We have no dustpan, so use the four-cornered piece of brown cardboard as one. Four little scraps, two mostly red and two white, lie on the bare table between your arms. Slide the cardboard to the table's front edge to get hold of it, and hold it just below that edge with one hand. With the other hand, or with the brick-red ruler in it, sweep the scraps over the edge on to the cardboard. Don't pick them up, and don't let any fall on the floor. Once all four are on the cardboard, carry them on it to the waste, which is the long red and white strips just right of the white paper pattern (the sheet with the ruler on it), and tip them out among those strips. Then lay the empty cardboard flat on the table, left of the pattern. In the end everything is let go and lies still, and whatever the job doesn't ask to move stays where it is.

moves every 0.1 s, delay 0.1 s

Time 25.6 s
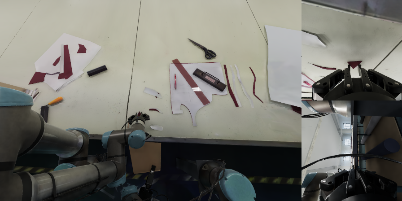C568 R502703228533500595500600500005 L477700307492579561401500487029

L502500486
L501500492
L500500495
L500500497
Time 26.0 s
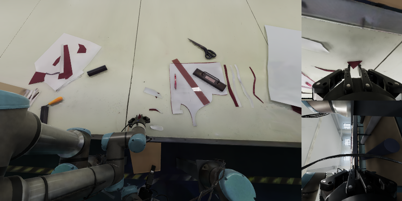C568 R502703228533500595500600500005 L478700303492579561401500487029

hold
hold
hold
hold
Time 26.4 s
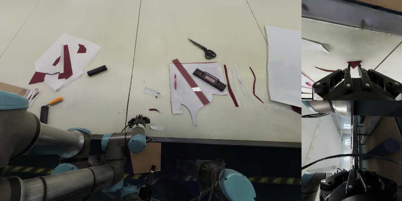C568 R502703228533500595500600500005 L478700303492579561401500487029

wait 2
L500500495
L501500488
L502500482
L503500478499500500500
L504500476
L504500475
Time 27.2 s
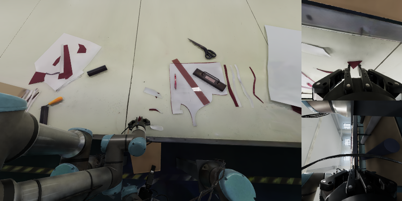C568 R502703228533500595500600500004 L478700299492579561401500487029

L504500475
L504500475
L504500475
L503500474499500500500
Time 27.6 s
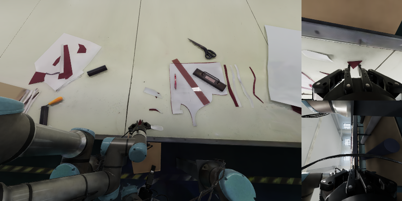C568 R502703228533500595500600500004 L479700293492580560401500487029

L503500474
L503500474
L504500475499501500500
L504500476499503500500
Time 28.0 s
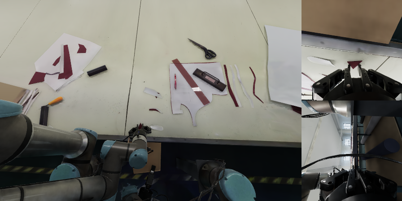C568 R502703228533500595500600500004 L480700287492580560401500487029

L504500478499506500500
L504500479499510500500
L504500479499513500500
L504500480499515500500
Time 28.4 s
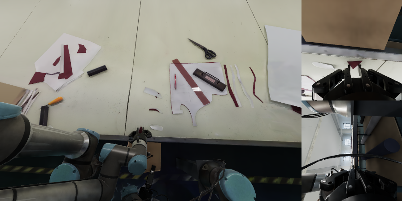C568 R502703228533500595500600500004 L481700281495580559400500492029

L503500482499514500500
L503500484499513499500
L502500484500509499500
L501500484500506500500
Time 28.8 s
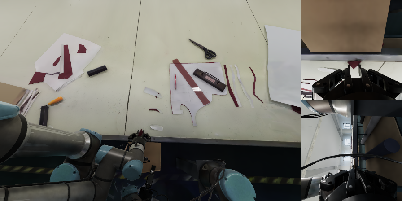C568 R502703228533500595500600500004 L481700277502581559400500503029

L500500484500503500500
L499500484
L499500487
L500501489
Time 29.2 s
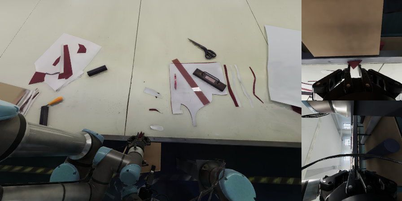C568 R502703228533500595500600500004 L481700273504581559400500507029

L500501491
L500501493
L500501491
L500501488
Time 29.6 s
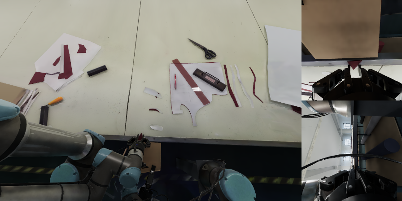C568 R502703228533500595500600500004 L481700271504581559400500507029

L500500485
L499500483
L499500482
L499500482
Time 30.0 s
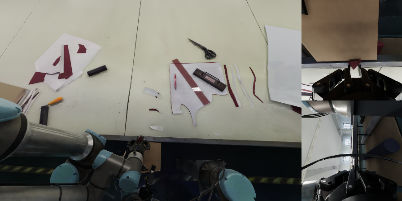C568 R502703228533500595500600500004 L481700267504581559400500507029

L499501483499500500500
L500502485497500500500
L500502483493500500500
L500503481490500500500
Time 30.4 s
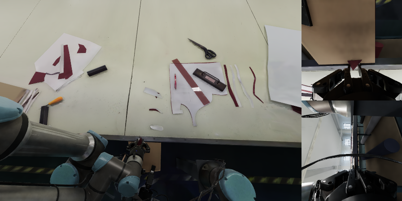C568 R502703228533500595500600500004 L480701263504581558400500507029

L500502478489500500500
L500501477490500500500
L500500482493500500500
L501499488495500500500
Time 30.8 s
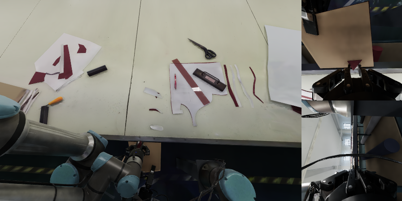C568 R502703228533500595500600500004 L480701259503586551400500507029

L501499493
L501499496
L501499498
hold
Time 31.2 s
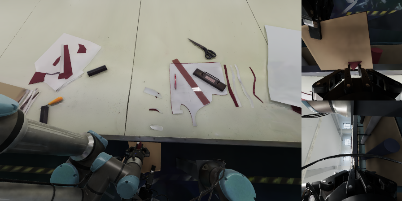C568 R502703228533500595500600500004 L480701256503587548400500507029

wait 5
L502491503501501500500
L504481505501502500500
L517474519503506499500
L528469532504510499500
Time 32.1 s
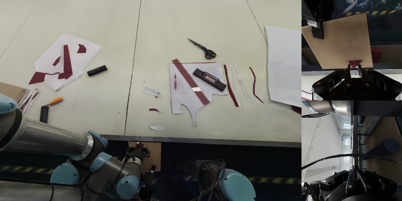C568 R502703228533500595500600500004 L481699257504587548400500508029

L545474552506515499500
L558481567507518498500
L566488579508520498500
L571493586509521498500
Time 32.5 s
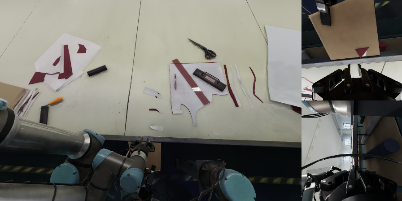C568 R502703228533500595500600500004 L490693267511586551402501519029

L566502582509519498500
L561510576508517499500
L547515560506513499500
L535518546505509499500
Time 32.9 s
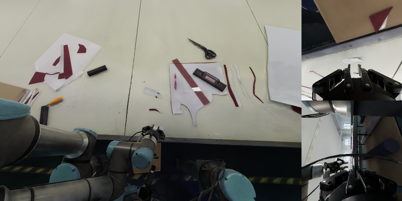C568 R502703228533500595500600500004 L507693285521582554406501535029

L521515529503506500500
L512511517502503500500
L506506509
L503504504
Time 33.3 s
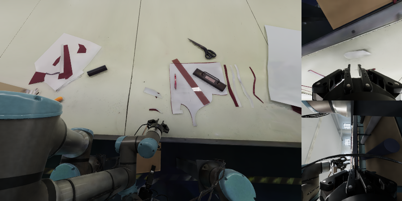C568 R502703228533500595500600500004 L514696294524580555408500540029

L501502502
hold
hold
hold
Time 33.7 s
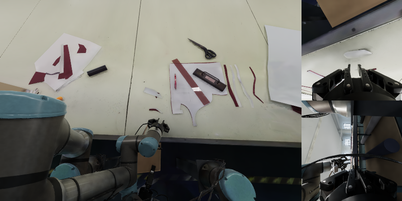C568 R502703228533500595500600500004 L514697295524580555409500541029

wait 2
R500500501 L499503497
L497506495
L497508494
L496509493
L497508495
